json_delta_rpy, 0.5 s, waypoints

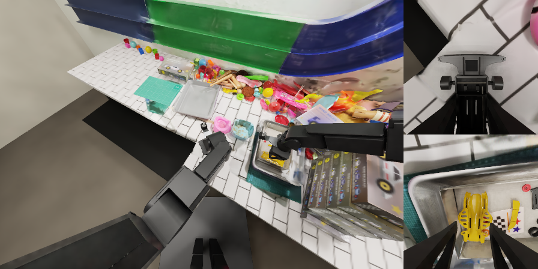R 454 -310 68, 1 1 -100, 85 -52 0, 43. L 494 -1 41, 25 12 -96, 41 -91 -1, 35. Base. Camera 222 28 645, 50 1 -87, 1 -100 0

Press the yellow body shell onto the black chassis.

{"right": {"position": {"x": 0.1, "y": 0.0, "z": 0.0}, "grip": 0.44}, "left": {"position": {"x": 0.0, "y": -2.6, "z": 0.2}, "rotation": {"roll": 0.1, "pitch": -0.1, "yaw": -0.6}, "grip": 0.00}}
